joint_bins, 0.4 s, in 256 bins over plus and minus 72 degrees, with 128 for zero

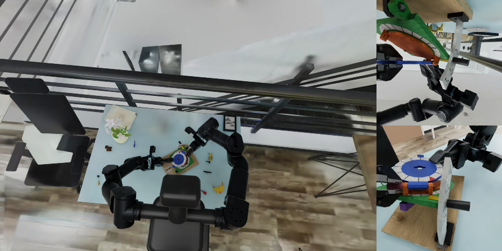R joints -75 -15 103 -61 -85 69 42, 356 -29 160, -53 43 -73, 53 -50 -68, 11. L joints -25 39 -72 -59 102 39 -71, 306 94 128, 16 -97 19, 6 21 98, 6. Camera 72 -22 1427, 37 1 -93, 8 -100 2

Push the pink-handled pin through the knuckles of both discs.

128 128 128 129 128 129 128 63 128 128 128 129 128 129 127 0
